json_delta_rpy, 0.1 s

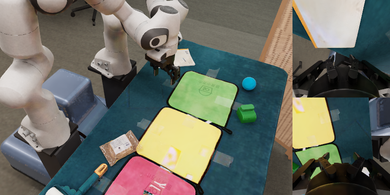R 307 167 130, 0 0 -100, -98 21 0, 85. L 129 381 44, -37 -24 -90, 56 -83 -1, 55. Camera 653 -623 904, -34 61 -72, 87 48 0

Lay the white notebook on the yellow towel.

{"left": {"position": {"x": 0.5, "y": 0.4, "z": -3.5}}}
